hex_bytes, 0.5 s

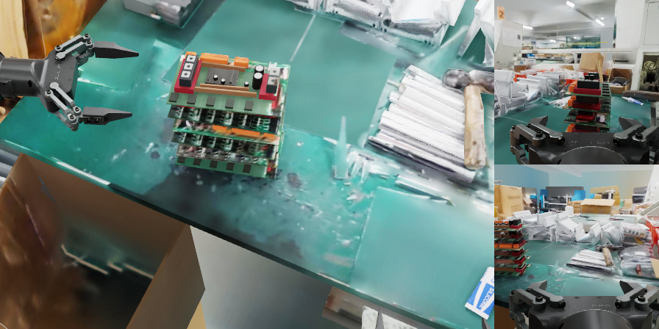R 191 588 192, 10 26 96, 99 -1 -10, 103. L -148 586 502, 99 11 3, 3 -1 -100, 103. Camera 710, 0 84 54, 100 0 0

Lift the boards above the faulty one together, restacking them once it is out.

80080080080080080000081F8228B35CE850865000
